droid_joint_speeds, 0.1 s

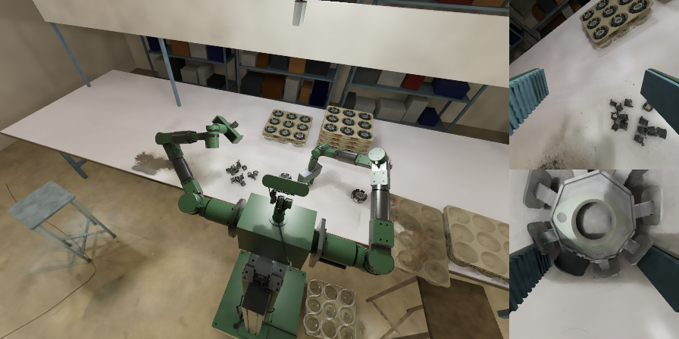R joints 19 95 -36 -67 125 66 3, 491 -89 20, 0 0 -100, 82 -57 0, 80. L joints -29 43 -23 -127 -82 102 -43, 458 361 359, 78 -3 -63, -35 -85 -40, 86. Camera -407 -39 1101, 63 21 -75, 33 -95 1

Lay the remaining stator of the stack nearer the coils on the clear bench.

[0.00, 0.00, 0.00, 0.00, 0.00, 0.00, 0.00, 0.00, 0.00, 0.00, 0.00, 0.00, 0.00, 0.00, 0.00, 0.00]
